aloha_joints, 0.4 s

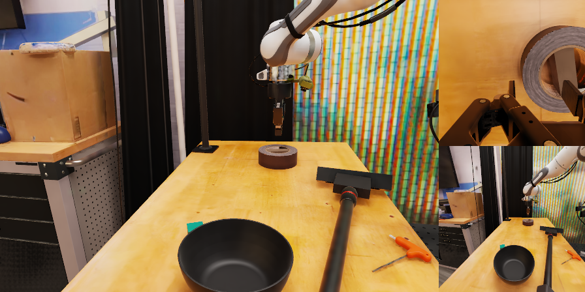R joints -17 21 -25 -105 10 124 -47, 490 -404 99, -1 0 -100, 0 100 0, 56. Camera 431 545 335, 26 -92 -29, -96 -26 -4
[-0.294, 0.361, -0.439, -1.830, 0.168, 2.171, -0.819, 0.64]

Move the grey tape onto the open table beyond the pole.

[-0.309, 0.415, -0.418, -1.865, 0.199, 2.254, -0.838, 0.64]
